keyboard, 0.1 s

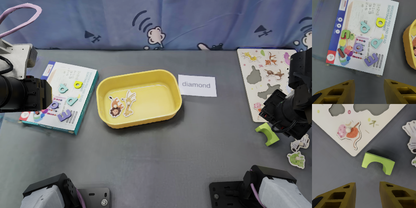R 322 513 212, 23 94 24, 72 0 -69, 25. L -255 438 229, -2 91 42, 100 -1 6, 32. Camera 625, 3 90 44, 100 -3 0

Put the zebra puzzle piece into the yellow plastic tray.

R> d11 f1 s3 e2
